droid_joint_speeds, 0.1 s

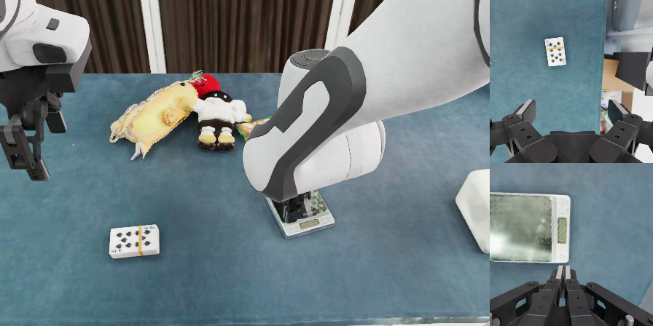R joints 10 5 10 -151 -2 156 48, 401 -100 74, 0 0 -100, -95 -32 0, 1. L joints 1 -40 0 -154 -1 114 45, 333 253 296, -1 -1 -100, -100 -2 1, 85. Camera -108 5 735, 69 -2 -72, -1 -100 2

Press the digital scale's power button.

[0.00, 0.04, 0.00, 0.01, -0.02, 0.04, 0.01, 1.00, 0.00, 0.00, 0.00, 0.00, 0.00, 0.00, 0.00, 0.00]
